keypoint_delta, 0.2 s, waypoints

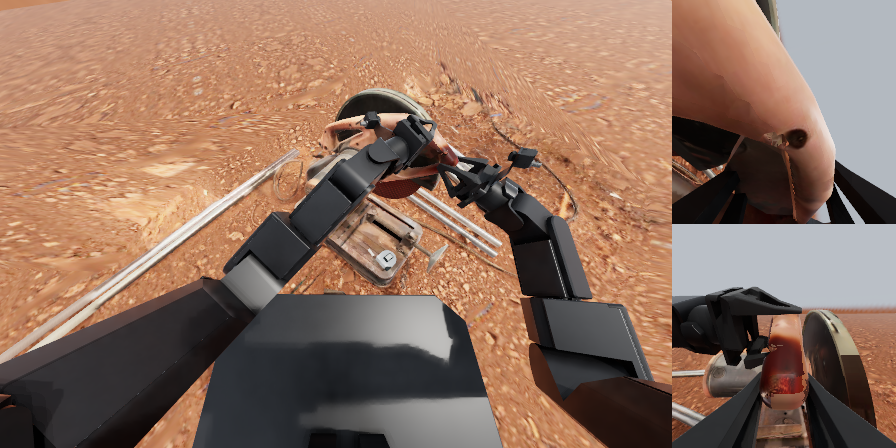R 250 302 329, -73 -16 66, 67 2 75, 36. L 199 274 388, 77 6 64, 21 -97 -15, 57. Base. Camera 786, 0 87 49, 100 0 0

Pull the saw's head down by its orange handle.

R514528488522498525475496471 L515521485493543505507462496 B500500500
